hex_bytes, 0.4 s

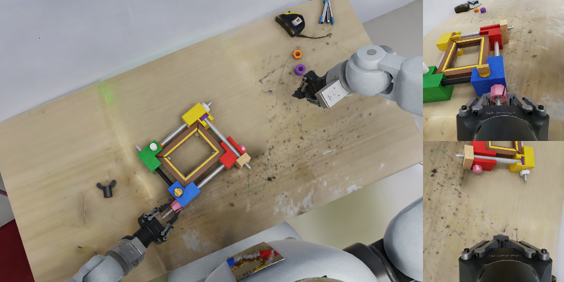R 224 1100 373, -36 92 15, -55 -34 76, 0. L -104 1212 79, 51 63 59, 65 17 -74, 30. Camera 1239, 0 98 22, 100 0 0

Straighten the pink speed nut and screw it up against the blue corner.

800800800800800800FFF7FE7F780180280180194C
